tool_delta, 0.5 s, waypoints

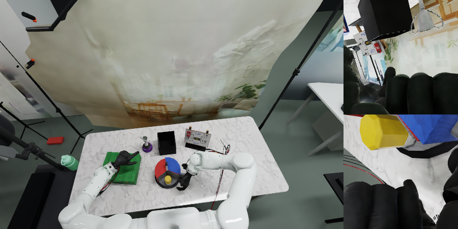R 11 1218 349, -33 92 21, 42 -6 91, 63, tips -16 -100 207, -11 -178 205, -9 -122 125, 3 -126 100, 12 -120 79. L -294 1102 490, 74 62 25, 25 -60 76, 62, tips -41 102 222, -32 175 205, -22 124 120, -8 125 110, 5 126 101. Camera 1296, -2 78 62, 100 3 0

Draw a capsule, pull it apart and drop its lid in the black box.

R514485457497496513502t500501500i500500500 L500500500500500500502t500500500i501499500
